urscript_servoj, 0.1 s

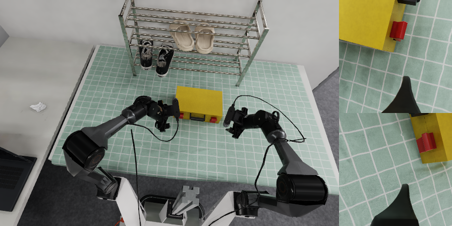R joints 5 83 -53 21 46 -84, 311 -216 133, 35 27 -89, 92 -28 28, 60. L joints -32 89 -62 -10 43 53, 298 78 129, 28 -31 -91, -95 -20 -22, 60. Camera -117 40 910, 50 3 -87, 11 -99 3
servoj([0.0883, 1.4414, -0.9334, 0.3708, 0.7996, -1.4593]) # right
rq_move(102) # right
servoj([-0.5533, 1.5557, -1.0894, -0.1762, 0.7482, 0.9232]) # left
rq_move(102) # left

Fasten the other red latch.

servoj([0.0945, 1.4294, -0.9203, 0.3765, 0.8726, -1.4570]) # right
rq_move(101) # left
